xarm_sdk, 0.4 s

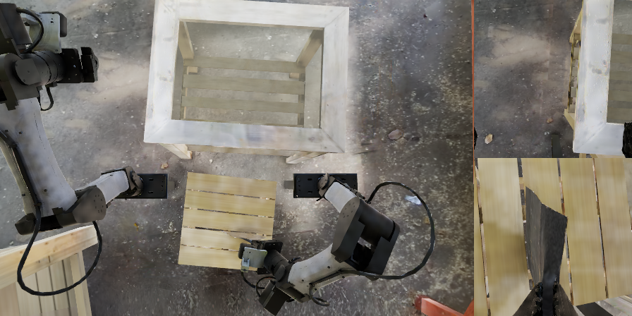R -184 -76 7, 30 43 -85, 95 -22 22, 8. L 276 352 315, 48 1 -88, 1 -100 0, 94. Camera 6 9 941, 9 -3 -100, 0 -100 3
right.set_servo_cartesian([-184.1, -76.1, 6.6, 165.4, -28.5, 83.8])
right.set_gripper_position(74)
left.set_servo_cartesian([276.0, 352.4, 315.4, -179.9, -28.9, 0.6])
left.set_gripper_position(850)

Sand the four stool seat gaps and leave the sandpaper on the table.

right.set_servo_cartesian([-184.6, -75.8, 0.6, 165.8, -28.5, 83.6])
right.set_gripper_position(0)
left.set_servo_cartesian([275.9, 352.3, 315.6, -179.9, -28.9, 0.6])
